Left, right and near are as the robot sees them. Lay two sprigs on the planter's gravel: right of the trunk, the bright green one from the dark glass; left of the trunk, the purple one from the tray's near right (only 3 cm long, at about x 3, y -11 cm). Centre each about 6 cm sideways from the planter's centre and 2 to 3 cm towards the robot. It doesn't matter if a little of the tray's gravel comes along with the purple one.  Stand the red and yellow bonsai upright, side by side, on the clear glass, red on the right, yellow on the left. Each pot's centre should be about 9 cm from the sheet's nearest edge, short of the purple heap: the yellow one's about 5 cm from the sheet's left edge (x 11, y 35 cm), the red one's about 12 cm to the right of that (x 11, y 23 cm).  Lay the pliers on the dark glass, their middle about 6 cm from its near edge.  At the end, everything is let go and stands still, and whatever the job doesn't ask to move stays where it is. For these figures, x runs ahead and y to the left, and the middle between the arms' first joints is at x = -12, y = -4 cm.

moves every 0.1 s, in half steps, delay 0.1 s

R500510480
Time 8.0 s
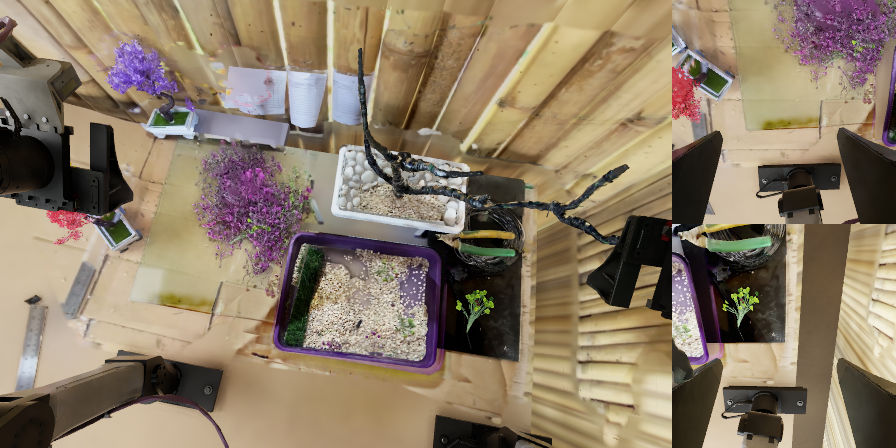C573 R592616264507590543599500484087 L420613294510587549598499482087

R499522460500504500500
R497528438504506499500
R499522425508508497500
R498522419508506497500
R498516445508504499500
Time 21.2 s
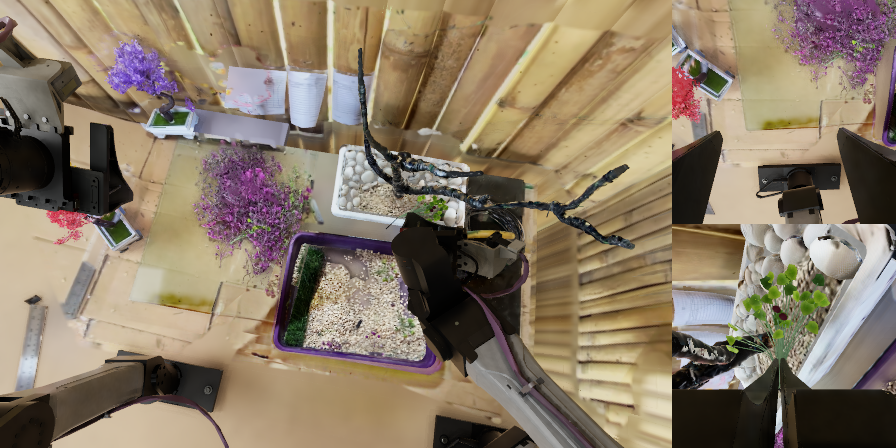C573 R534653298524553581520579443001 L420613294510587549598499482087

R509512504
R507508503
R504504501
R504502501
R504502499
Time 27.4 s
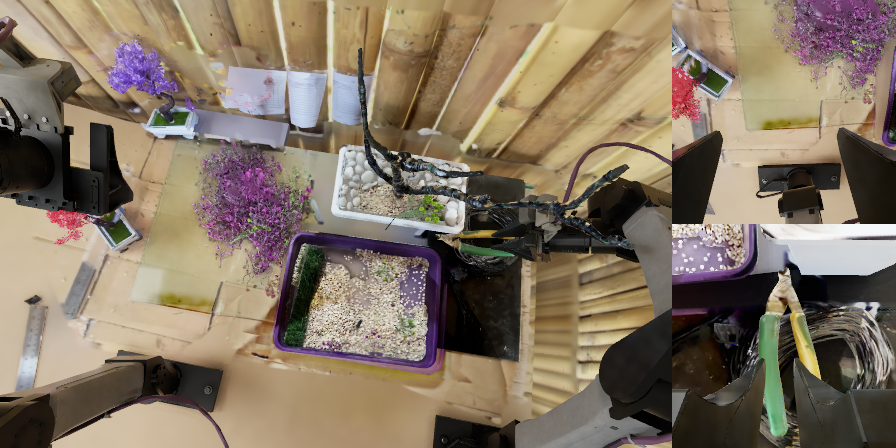C573 R574670290416553515518501598021 L420613294510587549598499482087

R484496503501500506500
R489494504501502506500
R492494503501502506500
R496496503
R496498501
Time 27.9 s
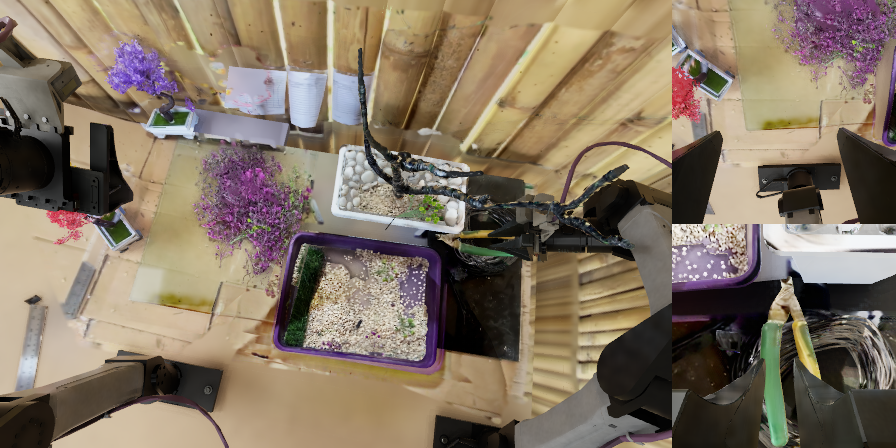C573 R572670290415551514517501598021 L420613294510587549598499482087

R498498500
hold
hold
hold
R498508498498500500540
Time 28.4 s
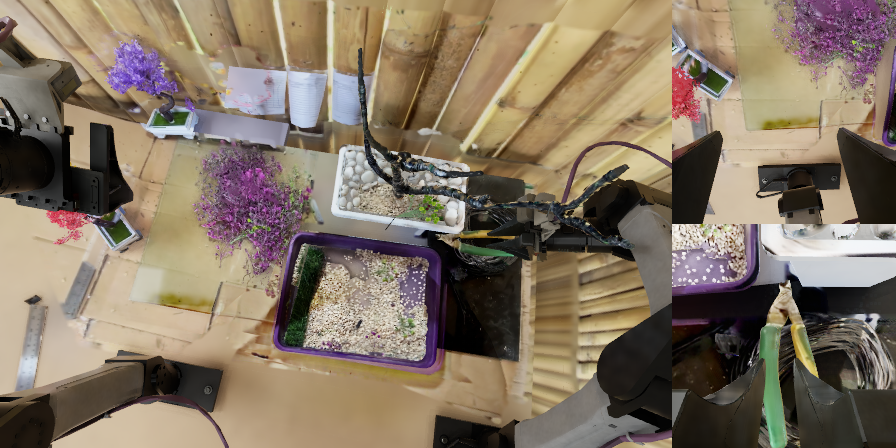C573 R571669290415550515518501598021 L420613294510587549598499482087

R496512499498500500540
R491526497498498500540
R487538496498498500522
R488536492496498501514
R488532492494500501500
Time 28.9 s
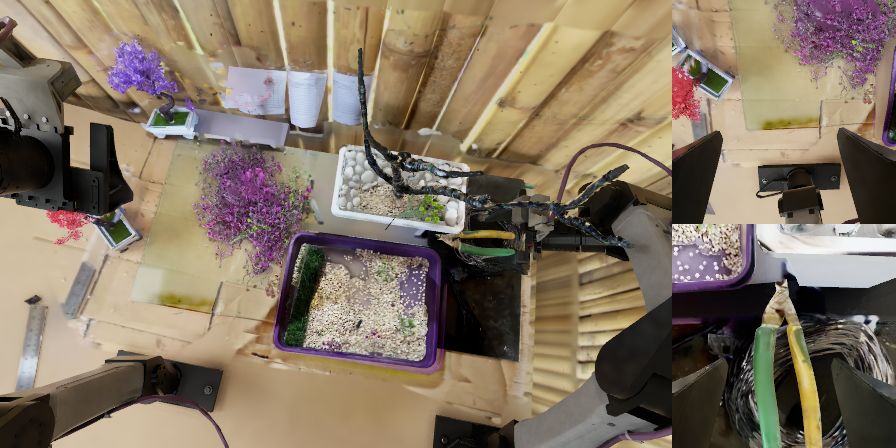C573 R570672291415550515517499599080 L420613294510587549598499482087

R491528496
R491528496494500501500
R491528494492500501500
R493522493494500501500
R495522495
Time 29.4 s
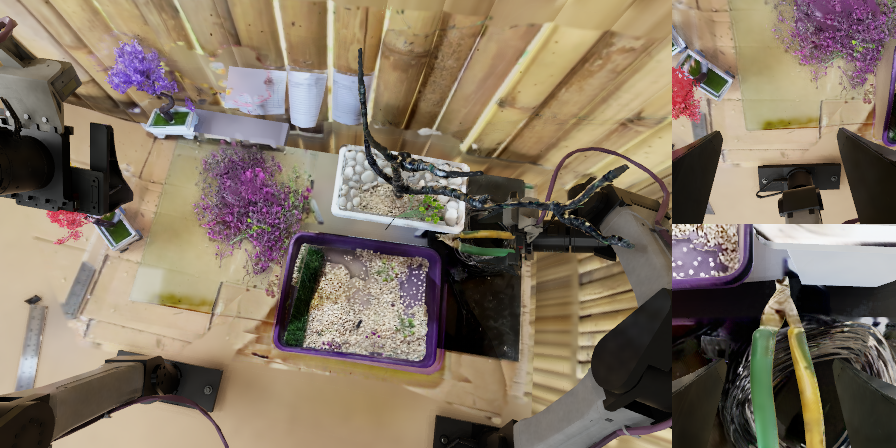C573 R569676292415551514516499599081 L420613294510587549598499482087

R495522497
R496526499
R495522497494500503500
R495516495
R497510494
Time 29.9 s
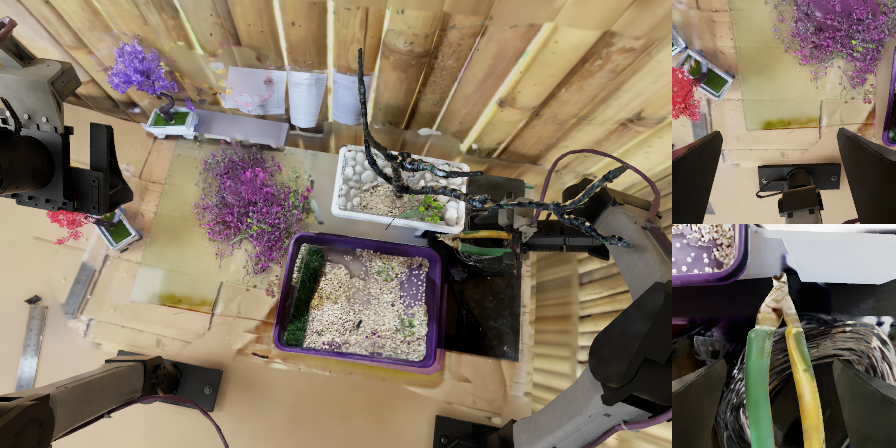C573 R569679292415550514516500599081 L420613294510587549598499482087

R497506496
R497506496
R497506496
R497506496
R499506496
R499504496
R499502496
hold
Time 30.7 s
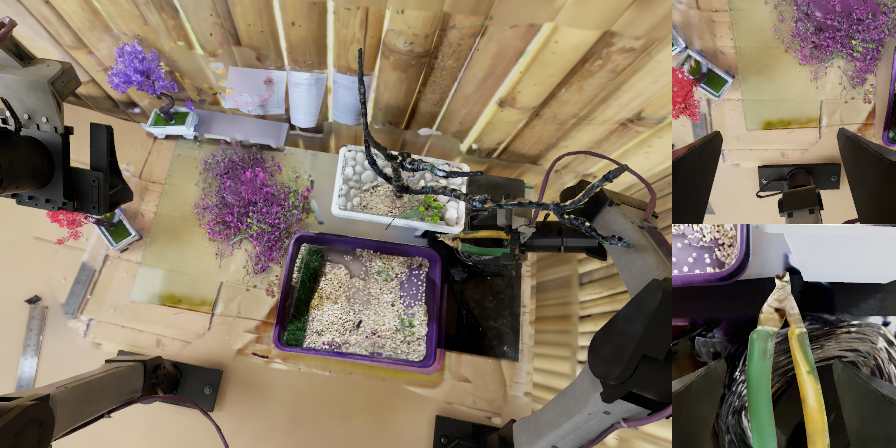C573 R568680292414550513516502599081 L420613294510587549598499482087

hold
hold
hold
R502500500500500498460
R502500500500500498460
R502500500500500498460
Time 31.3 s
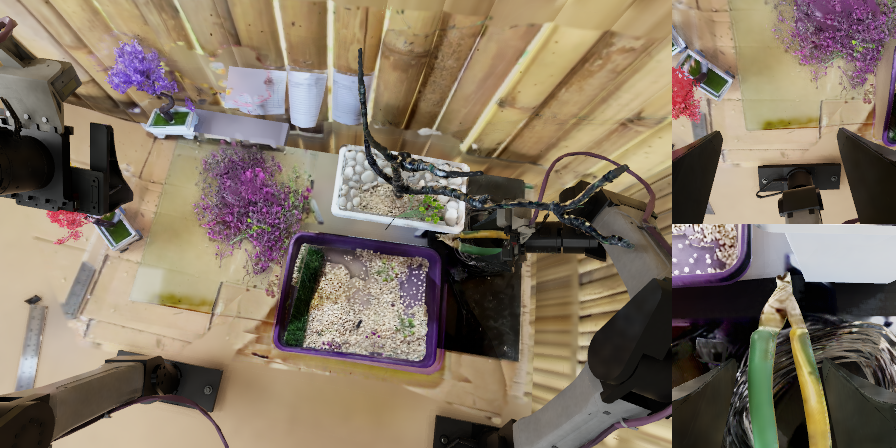C573 R568680292414550513516502599059 L420613294510587549598499482087

R502500500500500498460
R502500500500500498460
R502500500500500498460
R503482493
R504464487
R505448483
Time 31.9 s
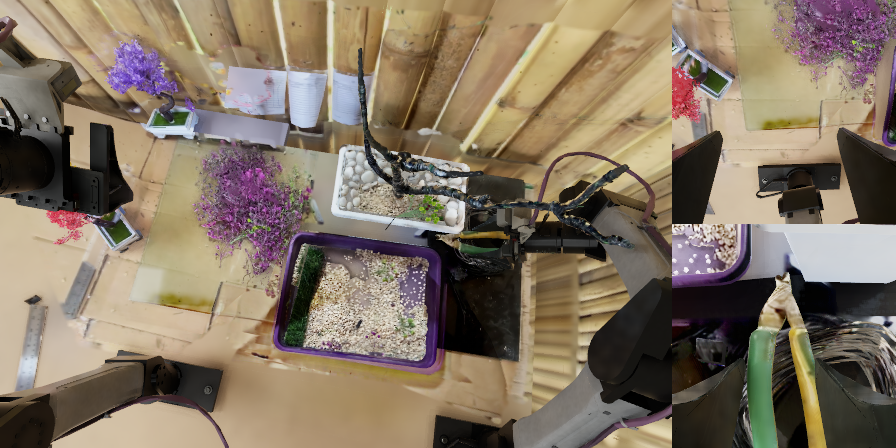C573 R568680291414550512516504599052 L420613294510587549598499482087

R507432484
R506436497512500498490
R507448507516502497490
R508462511514502499490
R508466509512502500490
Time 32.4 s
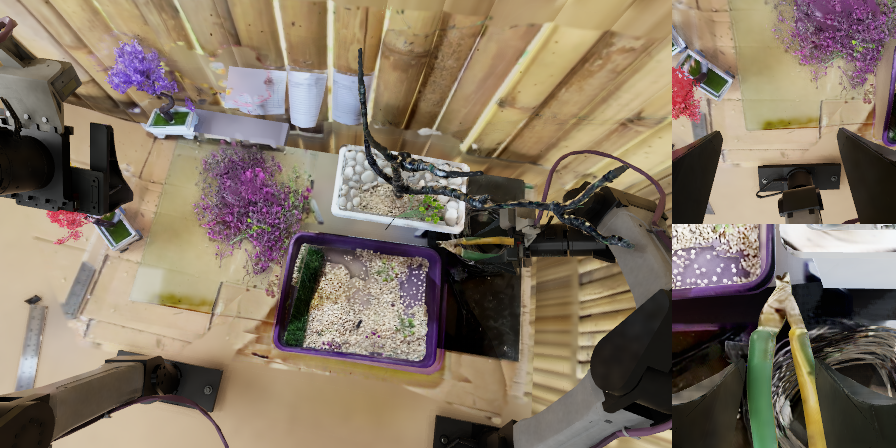C573 R567675287414551509515507599052 L420613294510587549598499482087

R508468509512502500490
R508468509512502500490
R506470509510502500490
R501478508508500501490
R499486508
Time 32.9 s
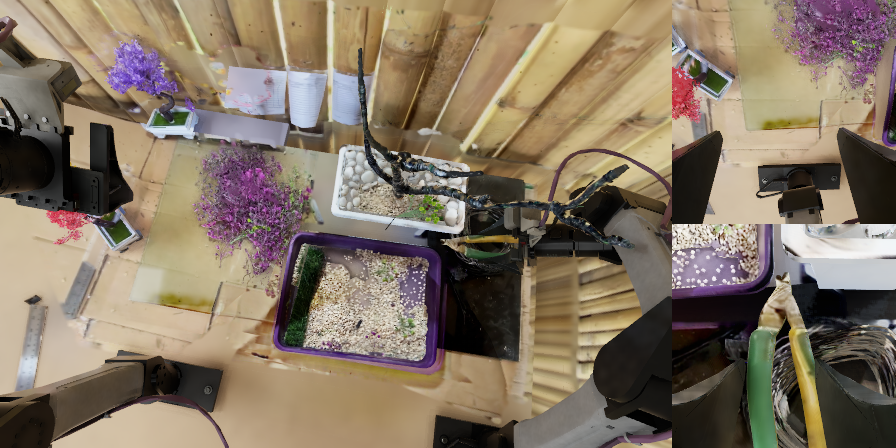C573 R568673288415551511515504599052 L420613294510587549598499482087

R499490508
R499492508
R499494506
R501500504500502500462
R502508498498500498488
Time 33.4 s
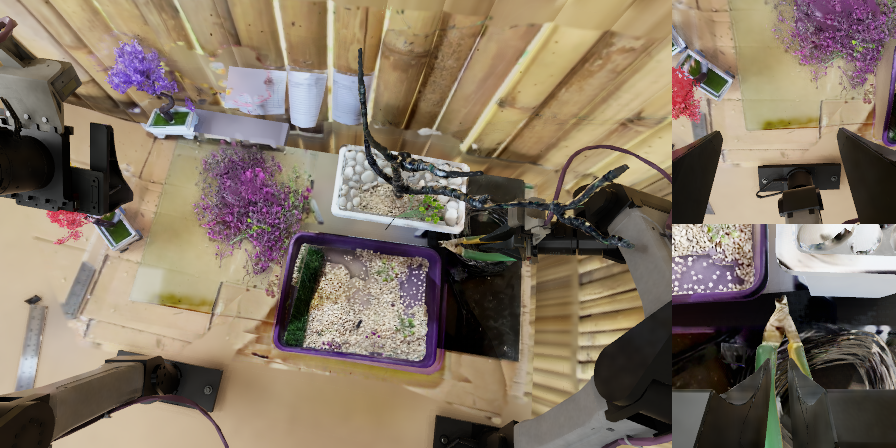C573 R568670289414549513516501599007 L420613294510587549598499482087

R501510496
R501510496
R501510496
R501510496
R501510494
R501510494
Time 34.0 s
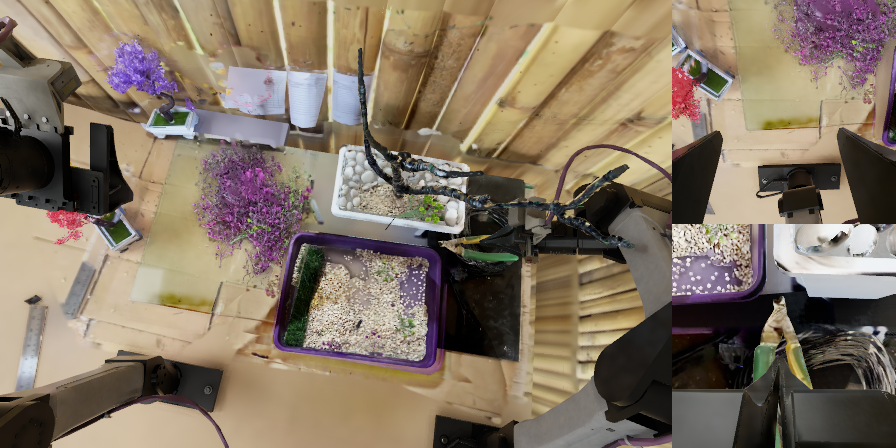C573 R568670289414549514516500599000 L420613294510587549598499482087

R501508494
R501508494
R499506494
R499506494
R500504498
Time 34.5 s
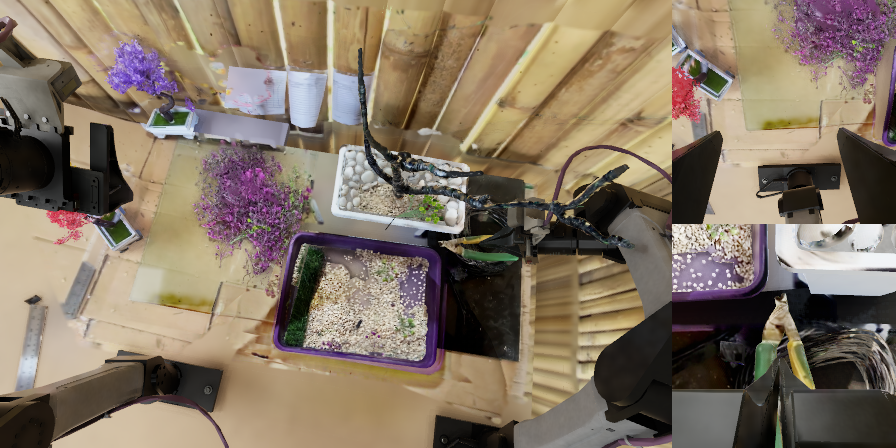C573 R568671289415550513516501599000 L420613294510587549598499482087

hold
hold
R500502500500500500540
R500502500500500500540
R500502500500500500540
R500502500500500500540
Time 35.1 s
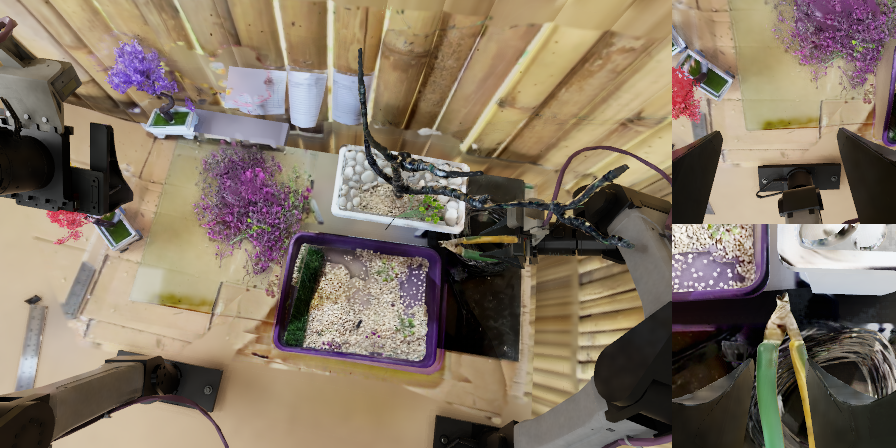C573 R568671289415550513516501599042 L420613294510587549598499482087

R500502500500500500537
R500502500498500500518
hold
hold
hold
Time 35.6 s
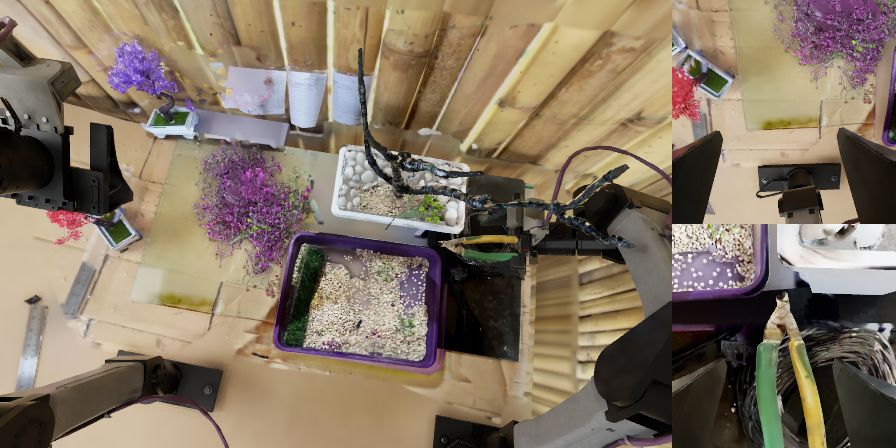C573 R568671289415551513516501599081 L420613294510587549598499482087

hold
R500510498
R500518498500498498500
R499530496499496496500
R499536494497494496500
R497538492497494496500
R497534494498494498500
R497530496
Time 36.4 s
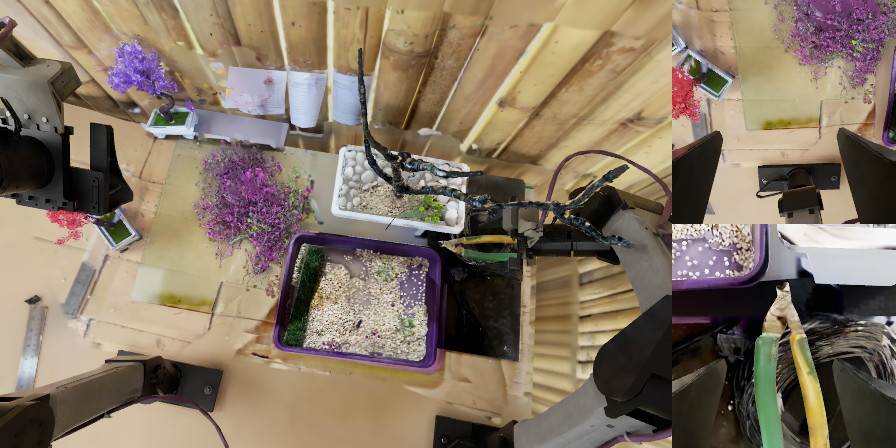C573 R569675288416552512515502599081 L420613294510587549598499482087

R496528501
R496526503
R494524503
R494520501
R494516499
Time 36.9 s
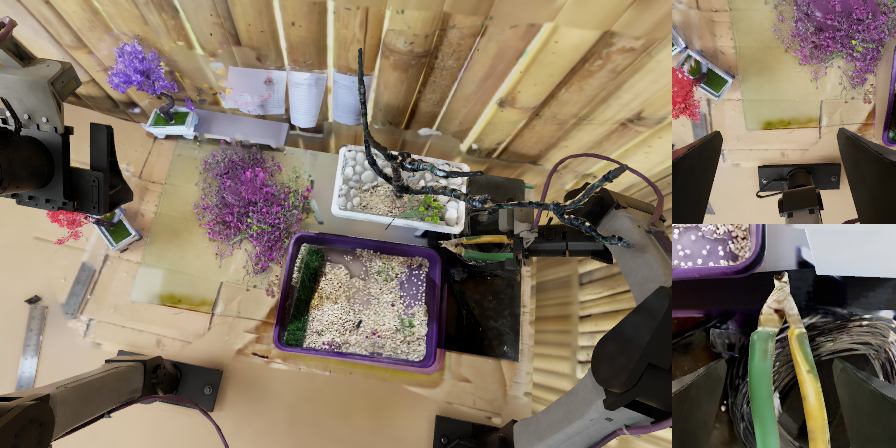C573 R570679289416553511514502599081 L420613294510587549598499482087

R493512497
R494510499
R494510499
R494508499
R496506499
R496504499
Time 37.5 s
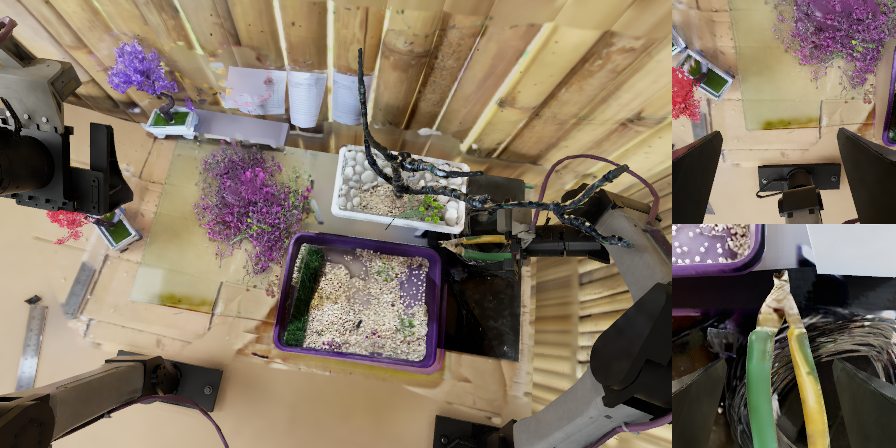C573 R569680289416553511513502599081 L420613294510587549598499482087

R498504498
R498504498
R498504498
R498504498
R498504498
R498502498
R498502498
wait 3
R500502498498500498460
R500500498500500498460
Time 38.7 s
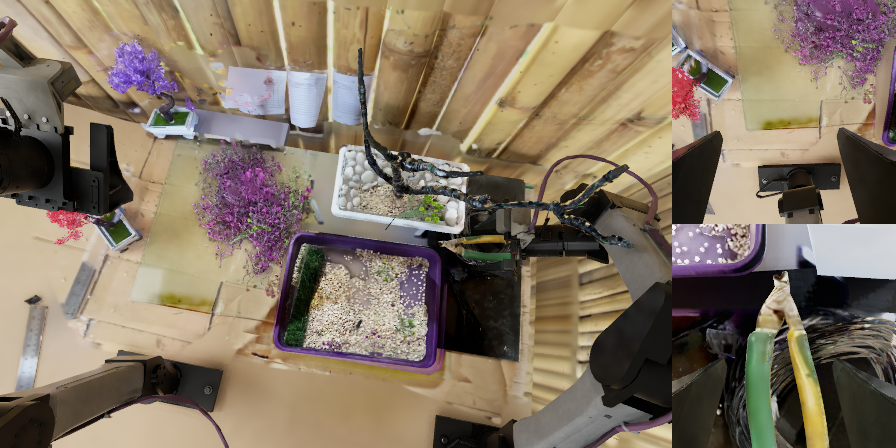C573 R569680289415552511513500599073 L420613294510587549598499482087

R501500494498500498460
R505500493497500496460
R505500495497500496460
R505500495497500496460
R505500495
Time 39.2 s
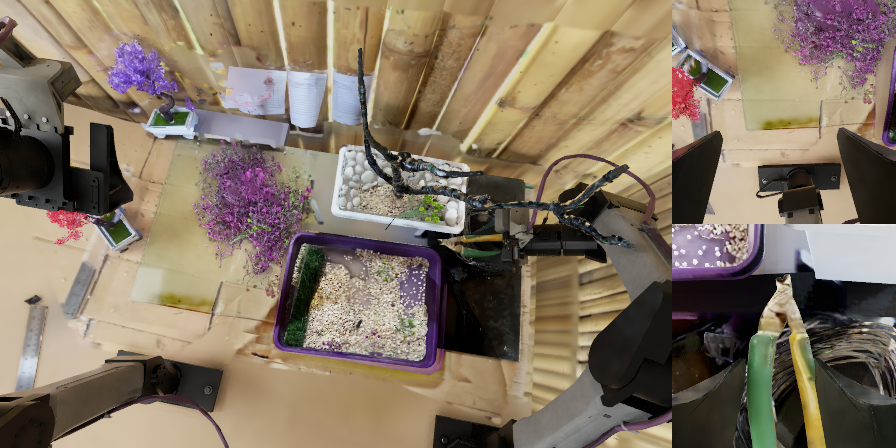C573 R568680290415552511512500599051 L420613294510587549598499482087

R503500495
R503500495
R503500495
R503500495
R503500495
R504482489
R505464483
R506448479
R510434486506502497490
R509438504514502498490
R507440519520504500490
R505446528523506504490
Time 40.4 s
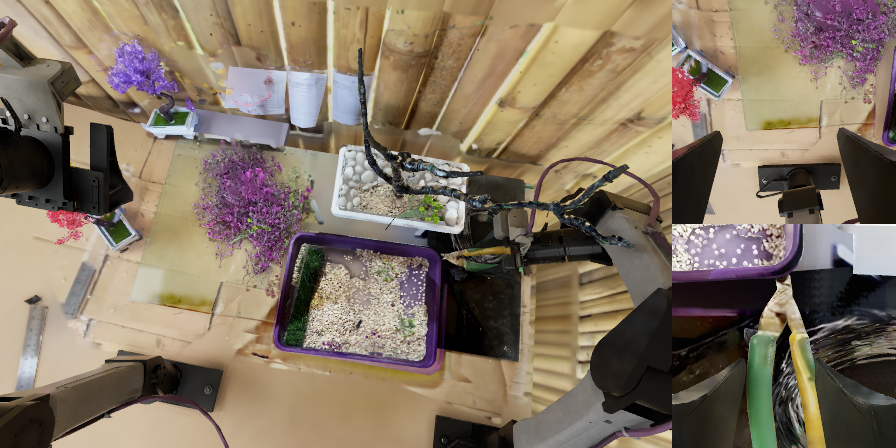C573 R568678282417555502510511599051 L420613294510587549598499482087

R505448528523506506490
R503446528523506506490
R503446528523506506490
R501452526521504506490
R498464525516504507490
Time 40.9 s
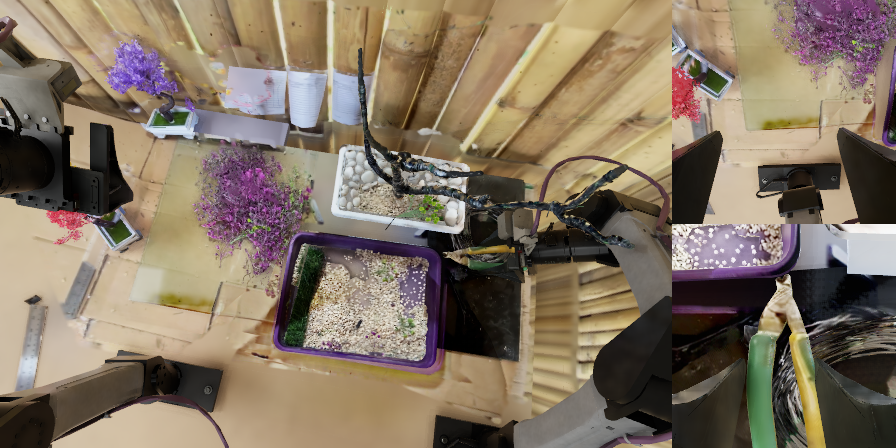C573 R569675283417556505511507599051 L420613294510587549598499482087

R498478521511502506490
R499488514507502503490
R499494508
R501496504
R501498504
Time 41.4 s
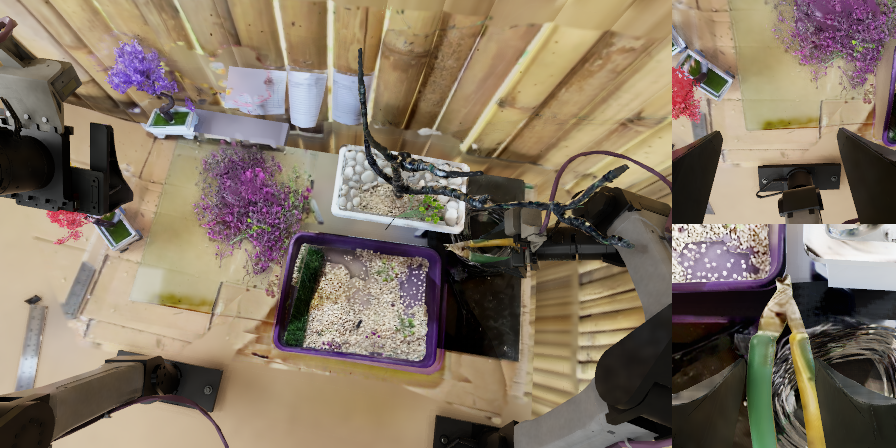C573 R569672285416553509512503599051 L420613294510587549598499482087

hold
hold
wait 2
R500502490500508500490
R498504478500516500490
R493510450494532503490
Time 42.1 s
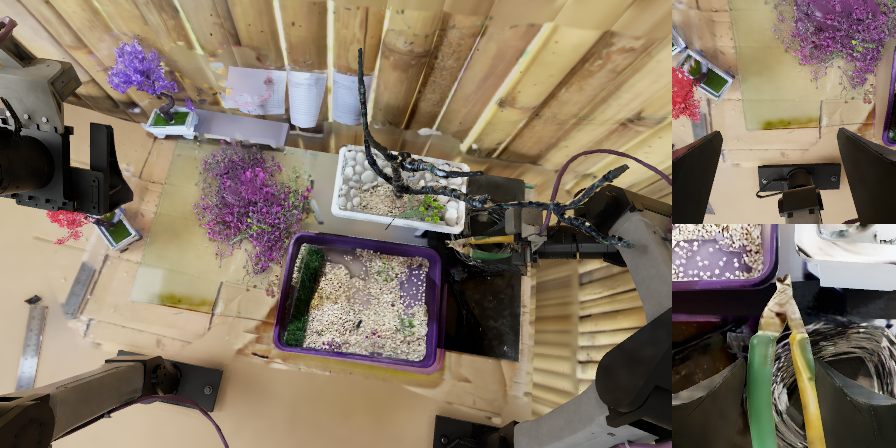C573 R569671286417554514515496599051 L420613294510587549598499482087

R489516429489544506490
R485518415481552509490
R482518412478556514490
R482520414477556516490
R482524412473558519490
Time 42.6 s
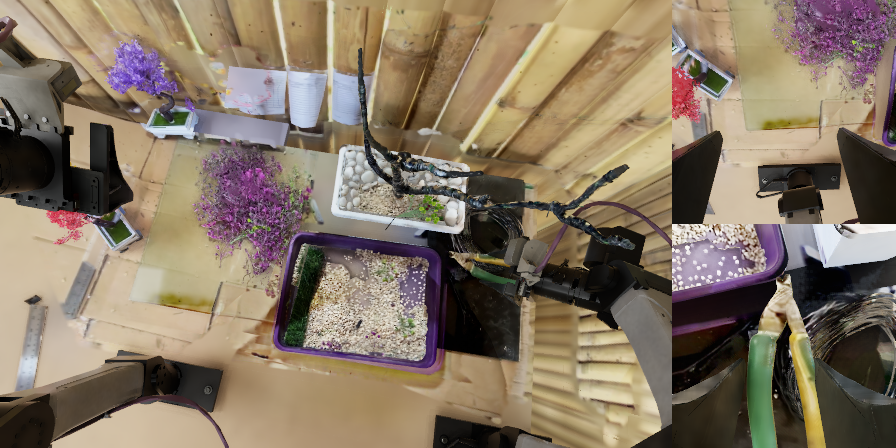C573 R569672276426554539540489591051 L420613294510587549598499482087

R482536414475552519490
R483544420475548519490
R489544439475534517490
R491550451476522512490
R497554460481516507490
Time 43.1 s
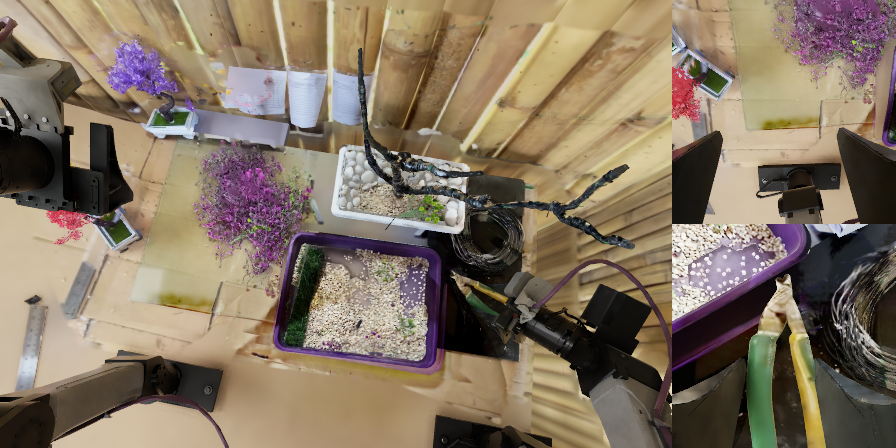C573 R567674264435551557564496577051 L420613294510587549598499482087

R497556460485512505490
R497550462486510502490
R499542470488508502490
R499538474490506502490
R500538476490504502490
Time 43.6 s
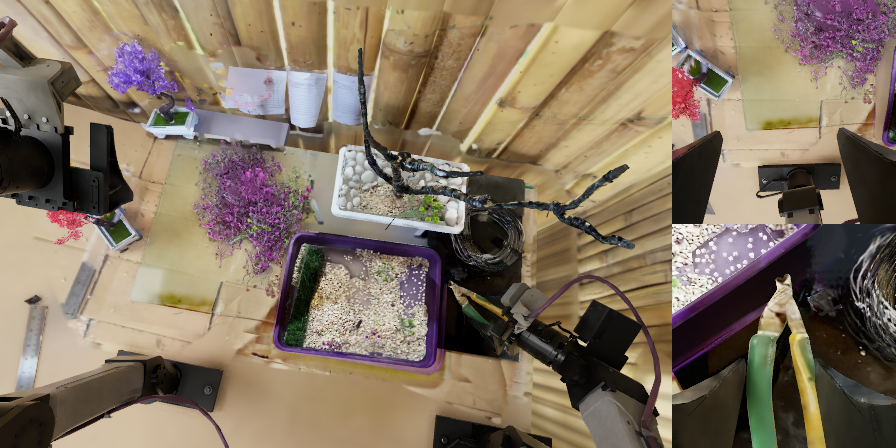C573 R567679259438552559568500573051 L420613294510587549598499482087

R497540474490502502490
R495540474492502499490
R495542474492500499490
R494538477490500502490
R496532480490500502490
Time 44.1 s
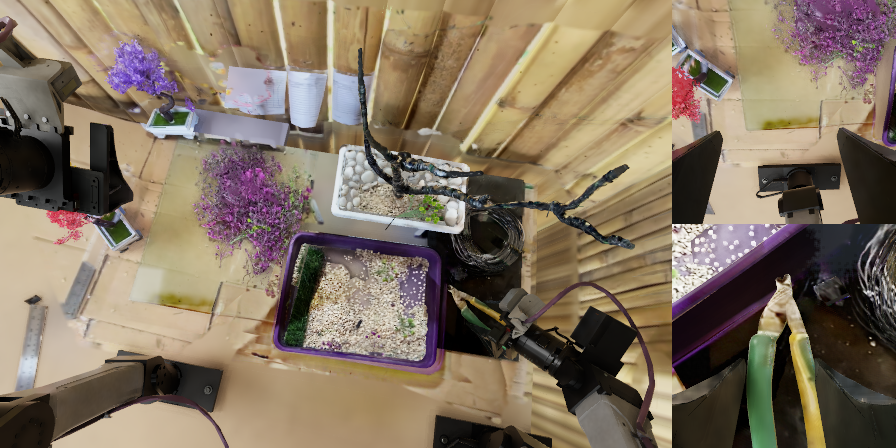C573 R567681257438552559569500572051 L420613294510587549598499482087

R495530483490500502490
R494530481490500502490
R494530481490500502490
R494530481490500502490
R497524484492500501490
